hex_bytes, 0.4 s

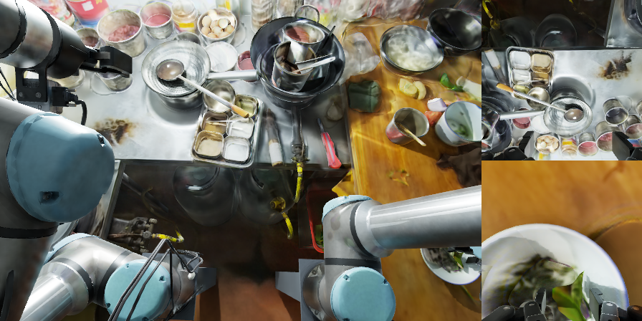R 669 875 42, 0 100 -1, 80 0 -60, 53. L -253 388 334, 1 89 46, -100 -1 5, 87. Camera 988, -1 93 38, 100 1 0

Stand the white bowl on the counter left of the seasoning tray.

7A18426618B383F8C09C5800800800800800800014
